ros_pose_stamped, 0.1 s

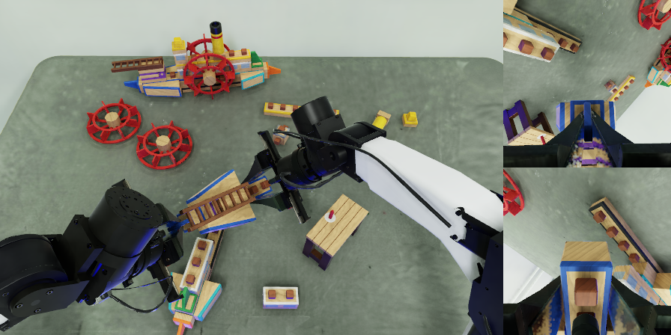R 342 -5 138, 4 71 -71, -78 -42 -46, 31. L 236 104 213, 62 -28 -73, 76 43 48, 6. Camera -7 -8 715, 57 0 -82, 1 -100 0
right_pose: {position: {x: 0.3416, y: -0.0051, z: 0.1382}, orientation: {x: -0.829, y: 0.406, z: 0.150, w: 0.353}}
right_gripper: {position: 0.0314}
left_pose: {position: {x: 0.2359, y: 0.1037, z: 0.2131}, orientation: {x: 0.530, y: 0.765, z: 0.067, w: 0.359}}
left_gripper: {position: 0.0056}

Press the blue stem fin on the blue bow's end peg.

right_pose: {position: {x: 0.3397, y: -0.0030, z: 0.1402}, orientation: {x: -0.830, y: 0.401, z: 0.154, w: 0.357}}
right_gripper: {position: 0.0000}
left_pose: {position: {x: 0.2387, y: 0.1013, z: 0.2121}, orientation: {x: 0.526, y: 0.767, z: 0.068, w: 0.360}}
left_gripper: {position: 0.0000}
